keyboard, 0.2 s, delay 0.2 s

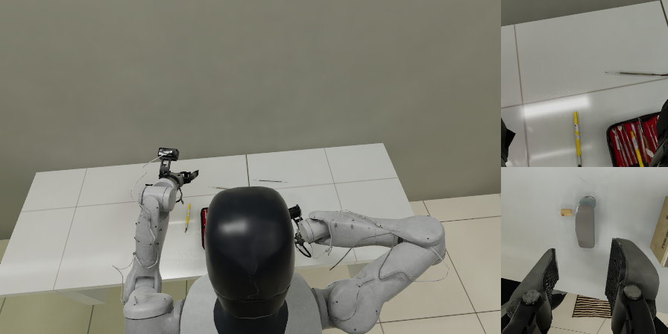R 179 1178 431, -8 98 20, 93 0 37, 39. L -301 954 634, 7 57 82, 100 1 -9, 120. Camera 1234, -2 83 56, 100 3 0

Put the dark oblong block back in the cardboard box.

R> f10 w2 x11
